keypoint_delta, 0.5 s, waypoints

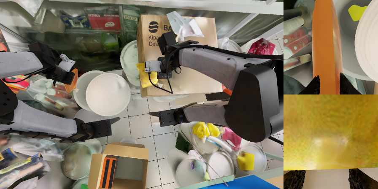R 144 554 218, -4 99 9, -2 -9 100, 52. L -373 610 182, -16 99 4, 95 17 -27, 20. Camera 564, 7 98 16, 100 -7 0

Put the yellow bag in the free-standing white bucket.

R520483492505496490501505482 L495540510473495524512500512
